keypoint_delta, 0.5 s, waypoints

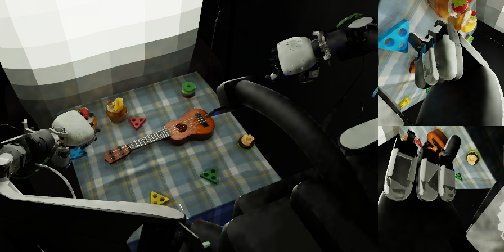R 283 703 855, -1 100 0, 100 1 -3, 57, tips 40 116 72, 44 37 85, 26 79 3, 39 82 -12, 57 74 -22. L -315 825 676, 2 100 3, 58 -4 82, 45, tips 23 -107 82, 23 -41 88, 19 -76 14, 35 -75 4, 52 -75 -7. Camera 857, 0 73 69, 100 0 0

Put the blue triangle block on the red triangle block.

R500500500496500500505500500t500500500i500501500 L568454553507498494504501517t500500500i500500500
